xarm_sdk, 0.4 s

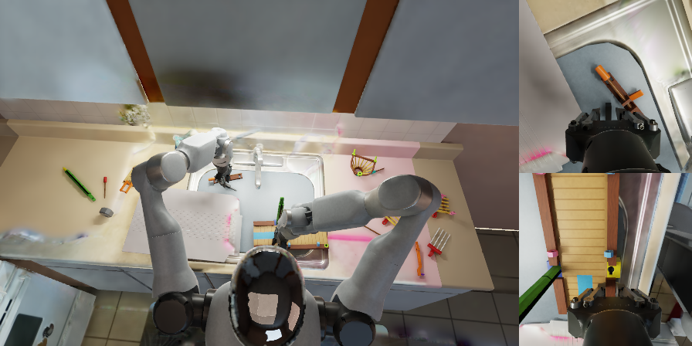R 289 -30 42, -3 25 -97, -100 -9 1, 19. L 570 198 26, -3 -2 -100, 92 -39 -2, 30. Camera -95 11 1228, 52 3 -85, 6 -100 1
right.set_servo_cartesian([288.6, -30.5, 42.4, 179.6, 14.6, -84.9])
right.set_gripper_position(162)
left.set_servo_cartesian([570.3, 198.2, 26.3, -178.8, 2.0, 67.0])
left.set_gripper_position(251)

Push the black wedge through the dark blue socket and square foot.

right.set_servo_cartesian([288.5, -30.7, 42.4, 179.7, 14.7, -84.8])
right.set_gripper_position(0)
left.set_servo_cartesian([570.4, 198.8, 16.8, -178.7, 1.7, 66.8])
left.set_gripper_position(245)
